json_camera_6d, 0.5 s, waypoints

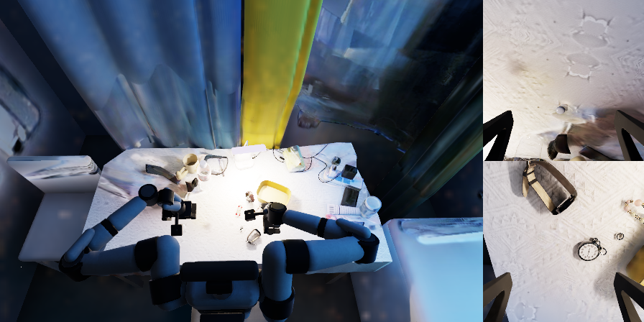R 121 271 1192, -1 58 82, -3 -82 58, 89. L -252 238 1155, -2 55 83, -100 4 -6, 89. Camera 1267, 1 -55 -83
{"right": {"position": [0.121, 0.271, 1.192], "rotation": [-1.000, 0.014, -0.025, -0.026, -0.818, 0.575], "gripper": 0.089}, "left": {"position": [-0.252, 0.238, 1.155], "rotation": [0.063, 0.831, -0.552, -0.998, 0.039, -0.056], "gripper": 0.089}}

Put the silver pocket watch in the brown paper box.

{"right": {"position": [0.130, 0.260, 1.200], "rotation": [-0.955, 0.238, -0.178, -0.297, -0.783, 0.546], "gripper": 0.089}, "left": {"position": [-0.253, 0.236, 1.156], "rotation": [0.063, 0.831, -0.552, -0.998, 0.039, -0.056], "gripper": 0.089}}
